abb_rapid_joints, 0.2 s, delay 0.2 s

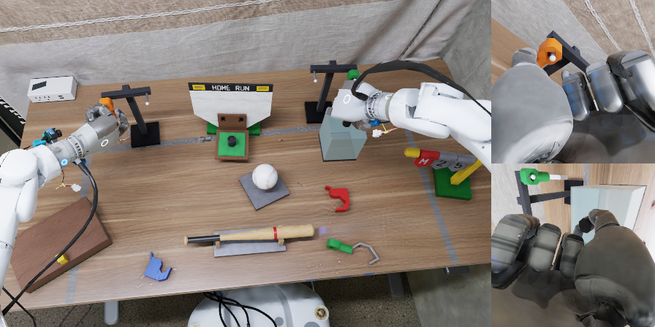R joints -5 -66 -41 -105 -39 34 49, 608 -250 270, 36 -41 -84, -76 -65 -2, 17, tips -46 -147 237, -45 -173 238, -21 -138 141, 0 -139 138, 20 -145 131. L joints 9 64 54 -74 125 -3 42, 733 356 231, 97 13 -19, 13 -99 -1, 49, tips -56 132 237, -54 190 237, -21 140 139, 0 142 135, 20 148 127. Camera 115 69 1030, 47 -6 -88, -13 -99 0
T_ROB_R: MoveAbsJ [-5.2,-65.8,-40.5,-105.3,-38.6,34.1,49.1], vmax, fine, tool0;
T_ROB_R: g_MoveTo 17.1;
T_ROB_R: Set_thumb [-45.8,-147.1,236.9];
T_ROB_R: Set_index [-44.9,-172.8,237.6];
T_ROB_R: Set_middle [-20.6,-137.7,140.9];
T_ROB_R: Set_ring [0.3,-139.1,137.9];
T_ROB_R: Set_little [20.0,-145.0,130.7];
T_ROB_L: MoveAbsJ [8.7,64.2,53.9,-73.7,125.4,-3.3,41.7], vmax, fine, tool0;
T_ROB_L: g_MoveTo 48.9;
T_ROB_L: Set_thumb [-55.6,131.9,236.8];
T_ROB_L: Set_index [-54.3,190.3,236.9];
T_ROB_L: Set_middle [-20.6,139.9,139.4];
T_ROB_L: Set_ring [0.2,141.7,135.4];
T_ROB_L: Set_little [19.5,147.8,127.1];

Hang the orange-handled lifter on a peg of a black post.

T_ROB_R: g_MoveTo 0.0;
T_ROB_R: Set_thumb [-45.7,-147.1,236.9];
T_ROB_R: Set_index [-44.7,-172.3,237.5];
T_ROB_L: MoveAbsJ [3.7,57.0,55.5,-63.0,128.5,-3.2,45.2], vmax, fine, tool0;
T_ROB_L: g_MoveTo 48.2;
T_ROB_L: Set_thumb [-55.5,132.2,236.7];
T_ROB_L: Set_index [-54.2,189.8,236.9];
